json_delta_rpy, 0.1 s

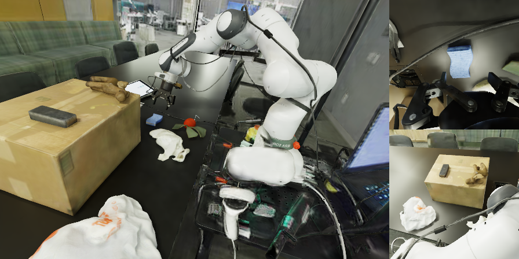R 612 -324 91, 13 33 -93, -99 10 -10, 88. Camera 162 653 629, 18 -83 -53, -95 -29 14

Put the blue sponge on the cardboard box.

{"arm": {"position": {"x": 1.8, "y": 2.5, "z": -7.2}, "rotation": {"roll": 0.2, "pitch": 0.6, "yaw": -0.1}}}
